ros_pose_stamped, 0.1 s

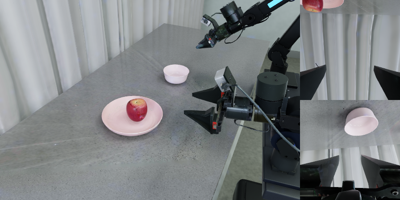R 328 -288 170, 79 0 -62, 7 99 9, 46. L 246 249 235, 99 -2 -13, 2 100 0, 85. Camera 161 795 628, 29 -77 -57, -94 -35 0
right_pose: {position: {x: 0.3283, y: -0.2876, z: 0.1699}, orientation: {x: 0.051, y: 0.898, z: 0.027, w: 0.436}}
right_gripper: {position: 0.0458}
left_pose: {position: {x: 0.2463, y: 0.2490, z: 0.2350}, orientation: {x: 0.007, y: 0.751, z: -0.005, w: 0.660}}
left_gripper: {position: 0.0850}

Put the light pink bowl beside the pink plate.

right_pose: {position: {x: 0.3543, y: -0.2940, z: 0.1452}, orientation: {x: 0.053, y: 0.932, z: 0.044, w: 0.356}}
right_gripper: {position: 0.0320}
